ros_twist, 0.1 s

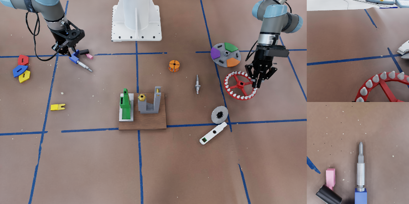R 237 -308 67, -2 -3 -100, 78 -63 0, 30. L 452 522 62, 70 -11 -70, -15 -99 0, 18. Camera 863 -5 804, -43 7 -90, 7 100 4

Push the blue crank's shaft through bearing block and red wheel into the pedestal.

right_twist: {linear: {x: 0.001, y: 0.001, z: -0.028}, angular: {x: -0.03, y: 0.01, z: 0.00}}
right_gripper: {position: 0.030}
left_twist: {linear: {x: 0.000, y: 0.000, z: 0.000}, angular: {x: 0.00, y: 0.00, z: 0.00}}
left_gripper: {position: 0.000}
